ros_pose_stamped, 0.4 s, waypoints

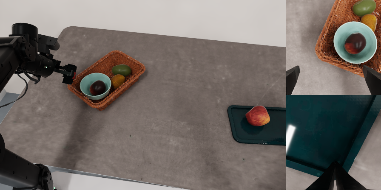R 312 -524 15, 4 6 -100, 43 -90 -3, 0. L 350 340 185, 55 -11 -83, -20 -98 1, 87. Camera -135 -2 722, 62 8 -78, 13 -99 0
right_pose: {position: {x: 0.3119, y: -0.5237, z: 0.0150}, orientation: {x: -0.975, y: -0.220, z: -0.026, w: 0.023}}
right_gripper: {position: 0.0000}
left_pose: {position: {x: 0.3500, y: 0.3402, z: 0.1847}, orientation: {x: 0.952, y: -0.093, z: 0.291, w: 0.031}}
left_gripper: {position: 0.0871}

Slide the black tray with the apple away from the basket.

right_pose: {position: {x: 0.3081, y: -0.5372, z: 0.0160}, orientation: {x: -0.976, y: -0.216, z: -0.018, w: 0.012}}
left_pose: {position: {x: 0.3505, y: 0.3407, z: 0.1851}, orientation: {x: 0.952, y: -0.094, z: 0.291, w: 0.032}}
left_gripper: {position: 0.0878}
